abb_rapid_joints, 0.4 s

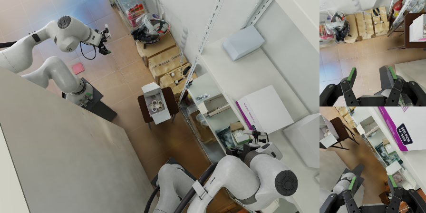R joints 6 -52 -16 -130 -3 91 -40, 305 -552 1287, 23 14 -96, 58 -81 2, 79. L joints -12 -61 2 -167 -1 127 22, 327 406 1104, 35 -11 -93, -49 -87 -8, 80. Camera 73 -277 2141, 17 15 -97, 66 -75 -1
T_ROB_R: MoveAbsJ [5.6,-52.2,-16.0,-130.2,-3.3,91.4,-39.6], vmax, fine, tool0;
T_ROB_R: g_MoveTo 79.4;
T_ROB_L: MoveAbsJ [-12.4,-61.3,2.0,-166.7,-0.8,127.0,21.9], vmax, fine, tool0;
T_ROB_L: g_MoveTo 79.6;

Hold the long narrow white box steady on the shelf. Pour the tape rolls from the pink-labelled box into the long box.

T_ROB_R: MoveAbsJ [11.2,-50.3,-13.7,-130.2,-4.2,87.2,-47.0], vmax, fine, tool0;
T_ROB_R: g_MoveTo 73.7;
T_ROB_L: MoveAbsJ [-21.0,-54.2,0.2,-166.4,-2.3,131.2,27.1], vmax, fine, tool0;
T_ROB_L: g_MoveTo 72.3;
